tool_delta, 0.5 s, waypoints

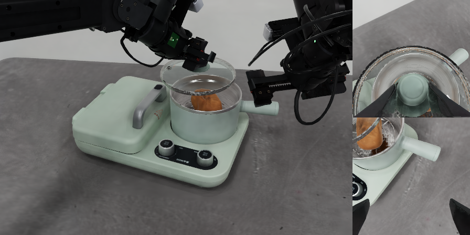R 190 356 556, -12 84 52, 97 -1 23, 91. L 41 335 672, 54 64 55, 72 -1 -69, 31. Camera 562, 0 58 81, 100 0 0

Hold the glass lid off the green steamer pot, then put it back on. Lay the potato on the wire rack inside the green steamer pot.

R503500499501501499501 L498507532500498501469
